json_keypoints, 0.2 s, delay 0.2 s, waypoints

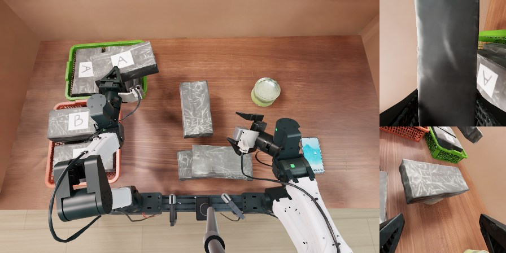R 243 -111 195, 57 70 -43, 77 -29 56, 88. L 434 293 223, 99 -4 -9, -9 -2 -100, 47. Camera 15 26 913, 31 2 -95, 0 -100 -2
{"right": {"points": [174.3, -194.3, 247.1, 201.5, -95.2, 165.0, 284.8, -126.3, 225.6]}, "left": {"points": [314.6, 297.5, 234.6, 430.8, 292.7, 189.9, 437.2, 293.9, 256.9]}}

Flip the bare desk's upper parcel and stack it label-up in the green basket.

{"right": {"points": [162.0, -227.7, 252.1, 168.9, -117.1, 181.1, 265.0, -157.8, 209.5]}, "left": {"points": [339.5, 315.2, 227.6, 453.6, 343.3, 200.9, 456.2, 345.1, 222.9]}}
